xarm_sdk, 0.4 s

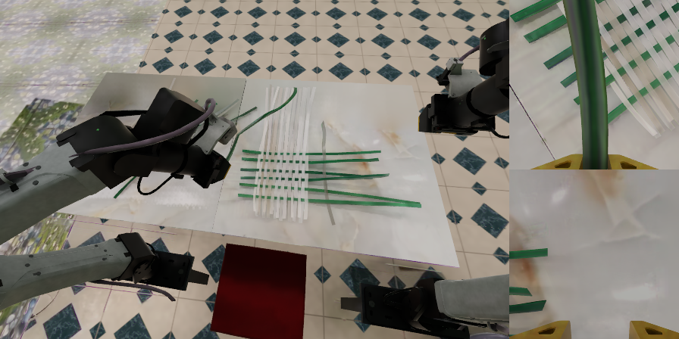R 362 -319 185, 35 0 -94, 1 -100 0, 24. L 219 136 174, 40 -35 -85, -51 -85 11, 8. Camera -17 -9 619, 46 14 -88, 15 -99 -7
right.set_servo_cartesian([362.4, -319.1, 185.0, -179.9, -20.4, 0.3])
right.set_gripper_position(213)
left.set_servo_cartesian([218.9, 135.7, 173.6, 172.3, -31.2, -27.1])
left.set_gripper_position(77)

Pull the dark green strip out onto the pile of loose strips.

right.set_gripper_position(220)
left.set_servo_cartesian([247.2, 176.4, 159.8, 171.7, -29.3, -34.3])
left.set_gripper_position(17)
